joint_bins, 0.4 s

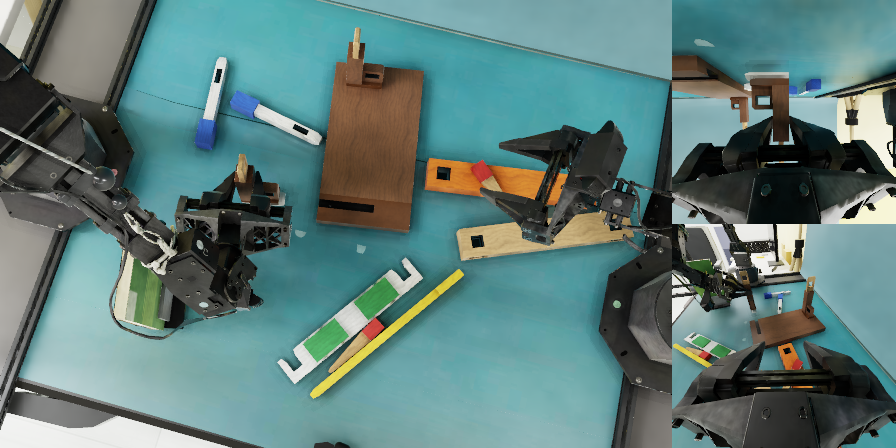R joints -36 -16 72 -40 -42 24, 117 -157 142, 16 93 -33, 98 -17 -1, 65. L joints -24 19 30 45 86 35, 27 174 88, 84 15 -52, -17 99 2, 24. Camera -206 -21 979, 23 6 -97, 26 -97 0

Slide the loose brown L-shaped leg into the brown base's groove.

128 128 128 128 128 128 255 130 138 121 132 125 128 0
